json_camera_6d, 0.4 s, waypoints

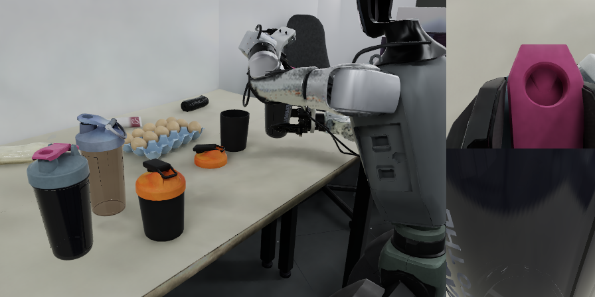R 152 -81 1089, -98 -7 19, 19 -59 79, 69. L 172 -203 1012, 59 19 79, 65 46 -60, 34. Camera 411, 0 -93 -37
{"right": {"position": [0.152, -0.081, 1.089], "rotation": [-0.056, -0.806, -0.590, 0.194, -0.588, 0.785], "gripper": 0.069}, "left": {"position": [0.172, -0.203, 1.012], "rotation": [0.476, -0.867, -0.145, 0.655, 0.459, -0.600], "gripper": 0.034}}

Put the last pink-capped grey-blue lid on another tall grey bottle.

{"right": {"position": [0.150, -0.074, 1.091], "rotation": [-0.057, -0.892, -0.448, 0.531, -0.407, 0.743], "gripper": 0.028}, "left": {"position": [0.160, -0.206, 1.035], "rotation": [0.277, -0.955, 0.104, 0.888, 0.213, -0.409], "gripper": 0.000}}
